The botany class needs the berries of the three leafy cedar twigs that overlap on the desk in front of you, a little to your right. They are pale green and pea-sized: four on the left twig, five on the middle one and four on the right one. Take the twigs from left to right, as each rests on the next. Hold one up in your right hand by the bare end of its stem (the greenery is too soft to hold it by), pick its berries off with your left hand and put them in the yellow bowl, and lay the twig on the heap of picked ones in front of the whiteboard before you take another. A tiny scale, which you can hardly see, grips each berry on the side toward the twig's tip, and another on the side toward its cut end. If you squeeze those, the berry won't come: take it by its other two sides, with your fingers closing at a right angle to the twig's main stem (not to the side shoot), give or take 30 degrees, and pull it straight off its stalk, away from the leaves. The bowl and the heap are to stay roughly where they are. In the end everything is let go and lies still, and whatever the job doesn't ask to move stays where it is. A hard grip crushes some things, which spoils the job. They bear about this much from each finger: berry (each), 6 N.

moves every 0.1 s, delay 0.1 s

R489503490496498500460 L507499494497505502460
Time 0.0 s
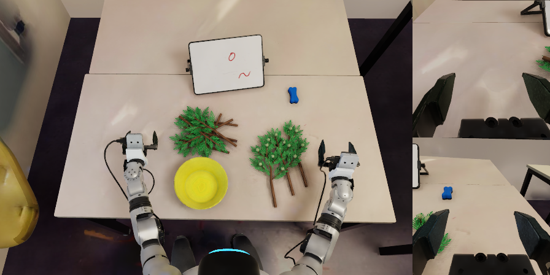C566 R600724347511505599599501488082e570717259 L438736359497528596600504502082e451716272

R479505480492497500460 L514497488495509503460
R469501475491495500465 L519494485494513504460
R466495476493495501484 L521490485494513503474
R468497476492495501494 L520491485494513503487
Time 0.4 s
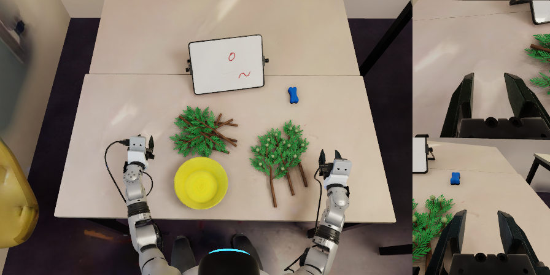C566 R592728338507518598600499493034e570722250 L443735354507535593599509489027e449719268

R468499475492496501500 L520493484493513503500
R469501473491496501500 L519494484493513504500
R470502473491496501500 L519495483493513503500
R470503473490496501500 L519496482493513503500
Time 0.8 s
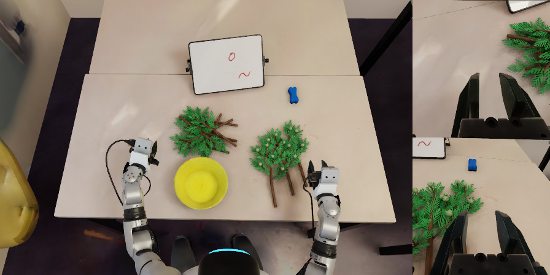C566 R580729329502529596600499498034e570725241 L449733348520543588595513472024e445719265

R470505472490496501500 L519496482492512503500
R470506471490496501500 L518496482492512503500
R470506471490496501500 L518496482492512503500
R470507470489496500500 L518497482493512503500
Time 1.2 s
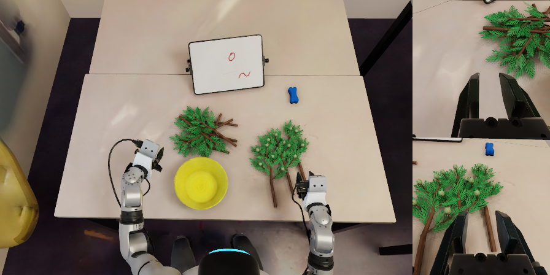C566 R569731320497540592600501503034e569727237 L455731342531552580589515456024e442717263

R472507470489496500500 L517497482493512503500
R472509470488496500500 L517496482493512503500
R473510469488496500500 L517496481492512503500
R475511470489497500500 L517494483493512502500
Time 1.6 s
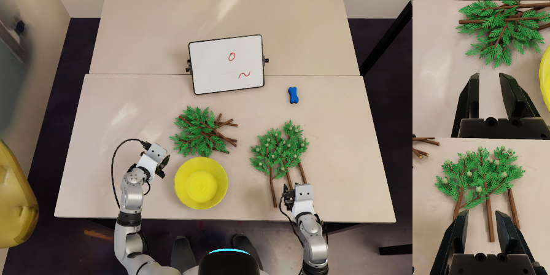C566 R558734311491551585600502509034e566728235 L461731335539561569580515441024e439714263

R482517477492498500500 L520493480492514503500
R488524485494499500500 L522493478490516504500
R494519492496499500500e510494481 L525493475489517505500
R499508498e512493490 L525494474489517505500
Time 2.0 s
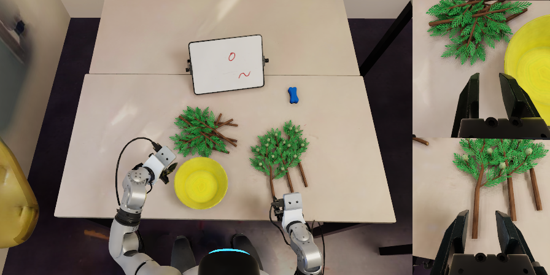C566 R553740305490558581599501511034e564729232 L469728328547570553565513425024e438709265

R497503499 L525494473489518505500
R497503499 L522494475489516505500
R500504498 L514496483492511503500
R501504498 L511498486493508502500
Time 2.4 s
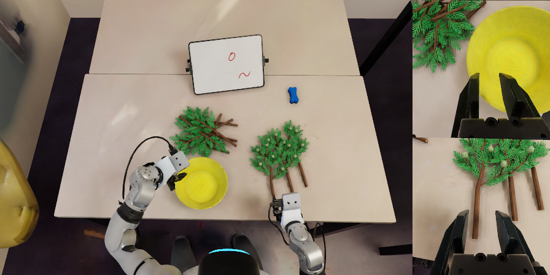C566 R552740305489558581599502512034e567728230 L477726319551579534547507412024e437703268

R501503498e508495496 L510496488494507502500
Re509494496 L510495490495507502500
L508496492496505501500
L505496494497503500500
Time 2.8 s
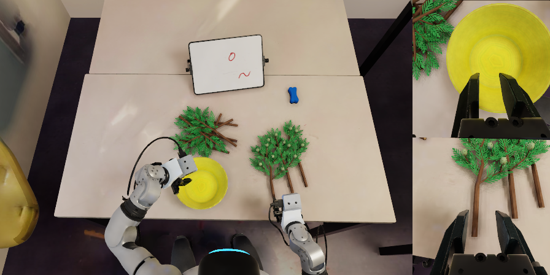C566 R552741305488558581599504512034e568727229 L481726315550583524538503407024e438700270

L504495496498503500500
L505495496498503500500
Re508495498 L504495497498502500500
Re508494498 L504495497498502500500
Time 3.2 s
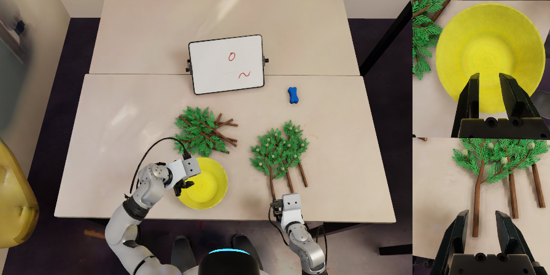C566 R552741305489558581599503511034e568726229 L482725313550585518533501405024e439699272

L505495497498502499500
L503495499
L501495501
L500495502
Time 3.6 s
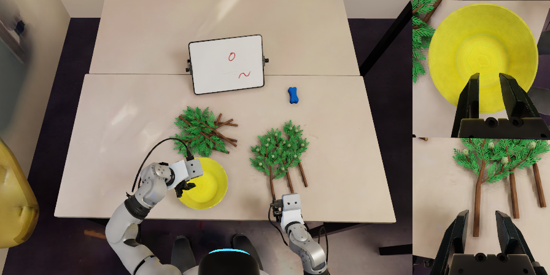C566 R552741305489558581599503512034e570725229 L484725311549586515530499404024e439698272

L500495503
L500495503
L500495503
L500495503
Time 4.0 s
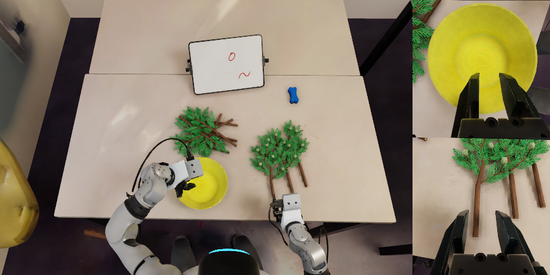C566 R552741305489558581599503511034e570725229 L484725311550585515530499405024e439698272

L500497503
L500498502
hold
hold
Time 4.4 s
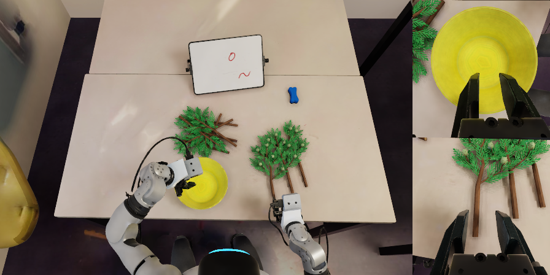C566 R552741305489558581599503511034e570725229 L484724312551585516531499405024e439698272

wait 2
R497507507500501500500
R494512512
R494514515501502499500
R495512513
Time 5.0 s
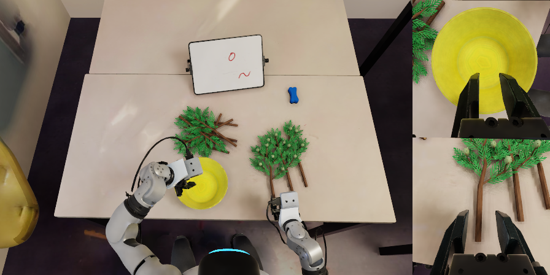C566 R550744307489559580599504511034e569726230 L484724312551585516531499405024e439698272

R496511509
R498509506
R499508505
R499507504
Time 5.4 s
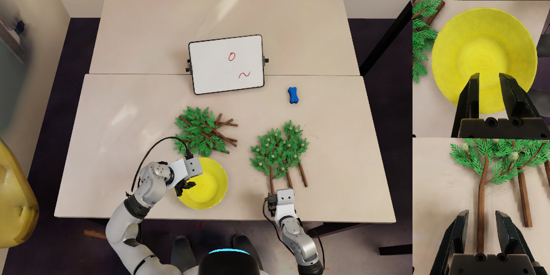C566 R550748310490558581599503510034e568727232 L484724312551585516531499405024e439698272

R499507504
R499507504
R499506503
R499502502
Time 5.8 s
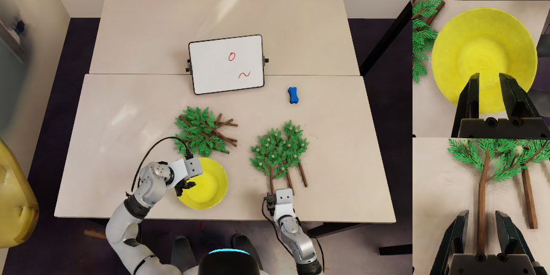C566 R550751311491559580600503509034e568727231 L484724312551585516531499405024e439698272

hold
R499499501
R500498501
R500498501
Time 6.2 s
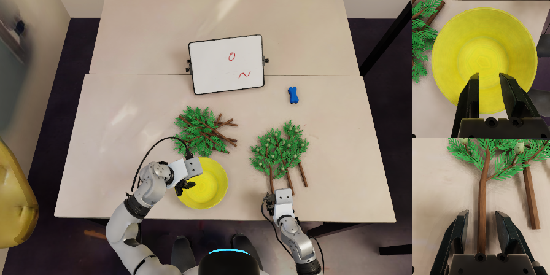C566 R550751311490558581599503509034e568727231 L484724312551585516531499405024e439698272

hold
hold
hold
R500499501500501500495
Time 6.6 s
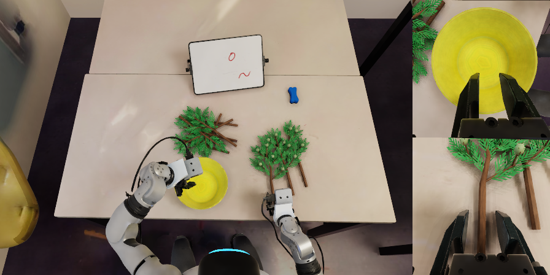C566 R550751311490558581599503510034e568727231 L484724312551585516531499405024e439698272

R500499501500501500495
R500499501500500500492
R501499501501500500492
R500499500500500500492
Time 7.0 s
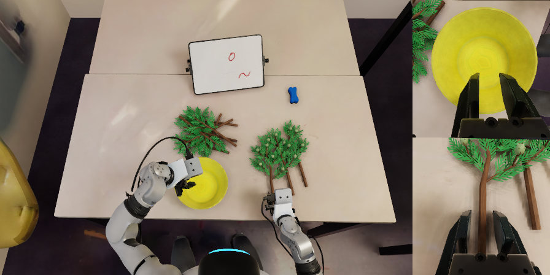C566 R550751311491558581600503509023e568727232 L484724312551585516531499405024e439698272

R500499500500500500492
R500500500500500500492
R500500500500500500492
R500500500500500500494
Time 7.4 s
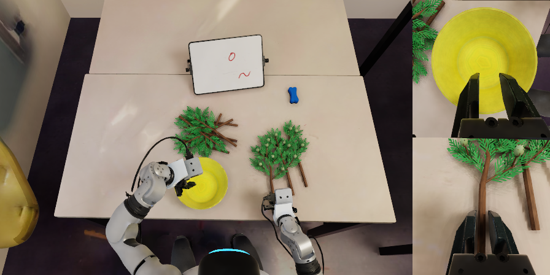C566 R550751311491558581600503509012e568727232 L484724312551585516531499405024e439698272

R499501500500500500495
R500501500500500500495
R500501500500500500495
R499501500500500500495
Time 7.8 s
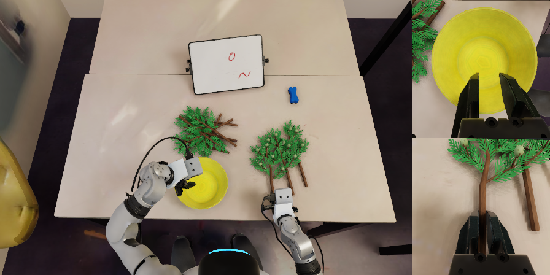C566 R550751311491558581600503509009e568727232 L484724312551585516531499405024e439698272

R500487500503500500506
R500473500506500501500
R502467499508494500500
R504470499508488499500
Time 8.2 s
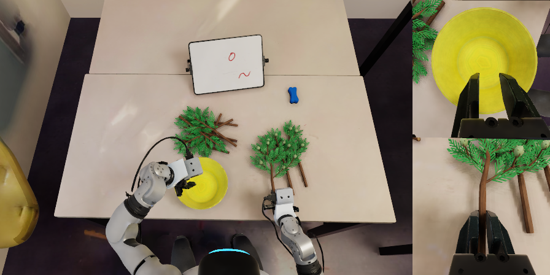C566 R550744311490553584599502511009e570725231 L484724312551585516531499405024e439698272

R506480499506482498500
R506485500506480498500
R509491500504479497500 L505499499501502501500
R511493501504480496500 L511497499502503501500
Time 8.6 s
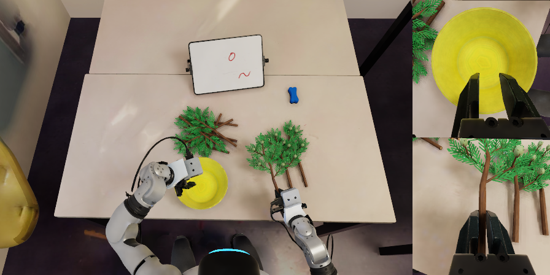C566 R551739310471550581594497535009e577719229 L484724312551585516530499405024e440698273

R511494502504480496500 L519496498503505501500
R512496501504480496500 L523495497503506501500
R513496501504479496500 L527494497504506502500
R513496500504479495500 L528494497504507502500
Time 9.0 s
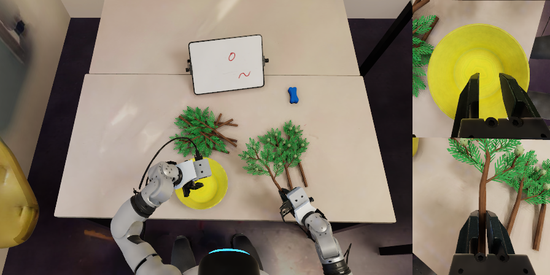C566 R553738309452549573581492559009e582712230 L492721310552584514523502403024e444697276

R512497500503479495500 L528494497504507502500
R512498499503479495500 L527494497505507502500
R513499499502480495500 L528494497505507502500
R513499498502480495500 L528494498505506502500
